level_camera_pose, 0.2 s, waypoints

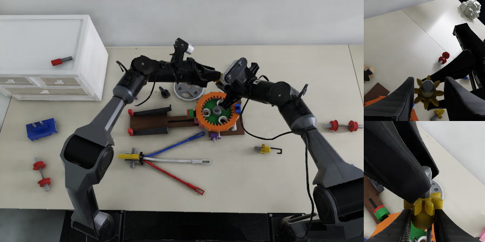R 93 729 417, -58 61 54, 63 -8 77, 21. L 64 699 431, 90 39 19, 39 -54 -74, 28. Camera 989, -4 93 37, 100 4 0
R523682354442561554563492577021 L516675358590539519539446426028

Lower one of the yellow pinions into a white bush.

R523682354442561554563492577000 L516675358590539520540446426028
